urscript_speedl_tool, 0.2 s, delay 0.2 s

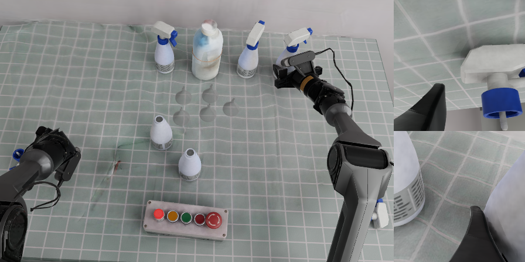R 284 818 622, -32 45 84, 94 1 35, 55. L -385 801 309, -60 78 18, -31 -2 -95, 96. Camera 861, 3 90 44, 100 -3 0

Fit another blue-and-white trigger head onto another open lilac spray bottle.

speedl(in_tool([0.000, 0.000, 0.000, 0.00, 0.00, 0.00]), a=5) # right
rq_move(141) # right
speedl(in_tool([0.002, -0.002, 0.033, 0.03, 0.01, -0.01]), a=5) # left
rq_move(7) # left
